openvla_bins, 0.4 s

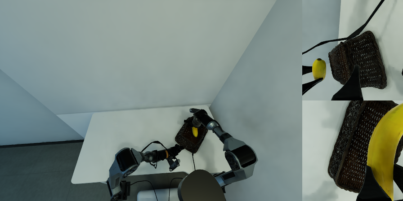R 328 192 855, 19 48 86, 96 10 -27, 34. L 205 366 825, 83 8 55, -42 75 52, 72. Camera 962, -3 -65 -76

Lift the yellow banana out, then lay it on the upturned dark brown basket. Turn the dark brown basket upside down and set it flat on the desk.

129 128 128 128 128 128 58 128 128 128 128 128 129 187
